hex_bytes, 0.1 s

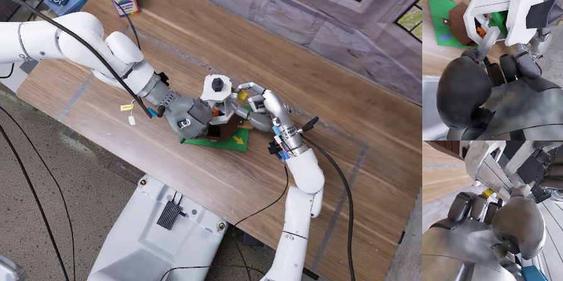R 62 673 273, -95 19 25, -25 1 -97, 22, tips -35 -150 236, -33 -180 237, -13 -152 139, 9 -147 136, 26 -157 126. L -36 704 218, 29 89 36, 80 -2 -60, 14, tips -33 147 234, -33 169 234, -12 143 142, 9 141 144, 23 151 131. Camera 956, 0 97 23, 100 0 0

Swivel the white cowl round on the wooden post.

800802806800800800B6F800800800800800800800800800800800800800800800800800800800800800FFF800800800800800800800800800800800800800800800
